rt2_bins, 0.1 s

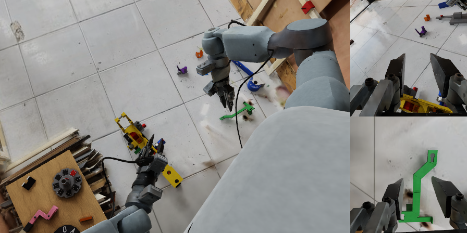R 198 -418 71, -53 27 -80, 77 -22 -59, 37. L 312 -106 258, 41 -83 -38, -87 -22 -45, 31. Camera 124 44 1181, 19 -26 -95, -80 -60 0

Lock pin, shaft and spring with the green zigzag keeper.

0 126 124 127 126 130 127 166 131 130 126 128 126 127 177
